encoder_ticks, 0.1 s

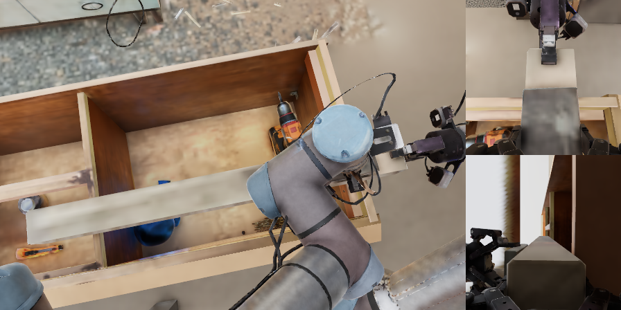R joints 36 -47 102 -58 -55 -267, 408 -383 444, -4 100 -4, 0 -4 -100, 78. L joints 26 -61 95 -143 -98 -157, 403 -281 496, 1 -34 -94, -100 -5 0, 68. Camera 292 -15 1229, 21 -3 -98, -14 -99 0
2463,1514,3208,1387,1420,-994,78,2347,1359,3129,422,931,261,68

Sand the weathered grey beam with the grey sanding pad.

2463,1514,3208,1387,1420,-994,49,2344,1365,3122,422,932,258,48
